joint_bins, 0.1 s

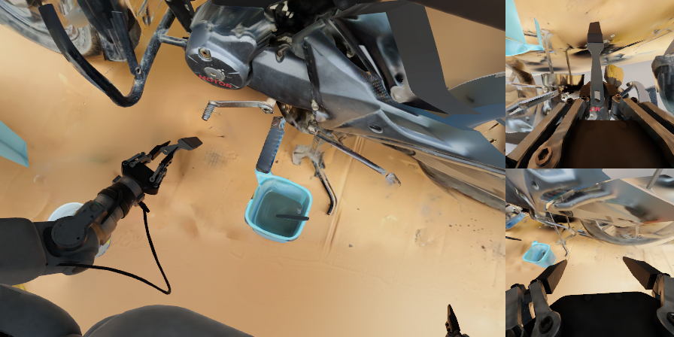R joints -127 65 69 135 33 -26 -23, 290 -335 375, 77 20 -61, 24 -97 -1, 101. L joints 77 -17 19 -105 135 30 30, 401 315 261, 92 -19 -35, 24 97 9, 20. Camera 113 10 1214, 31 12 -94, 37 -93 0

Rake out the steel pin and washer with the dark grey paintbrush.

128 128 128 128 128 128 128 255 117 103 130 152 147 129 133 0
